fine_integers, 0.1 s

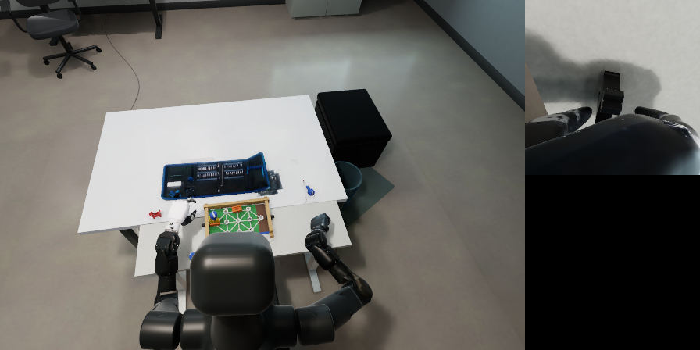R 435 -369 37, 7 -36 -93, 98 18 0, 40, tips -34 82 169, -36 143 179, -33 94 115, -52 94 112, -70 99 108. L 501 215 146, 57 -49 -66, 77 4 63, 29, tips 3 90 164, 5 143 177, 14 99 111, 32 102 111, 50 107 111. Camera -87 -48 1237, 57 -3 -82, -3 -100 2
43527,-36906,3665,18135,21789,-3411,4031,-3356,8190,16862,-3633,14334,17933,-3320,9375,11526,-5185,9441,11249,-7013,9859,10847,50084,21493,14580,17377,15004,1515,2945,334,9013,16389,542,14272,17737,1352,9896,11126,3209,10241,11090,4957,10699,11058

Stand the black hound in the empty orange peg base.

43149,-36726,2031,18348,21904,-3354,3851,-3356,8188,16862,-3633,14339,17934,-3320,9375,11526,-5185,9441,11248,-7013,9859,10846,50083,21497,14574,17377,15013,1522,3320,339,9101,16363,543,14214,17722,1352,9896,11125,3209,10241,11090,4954,10701,11050
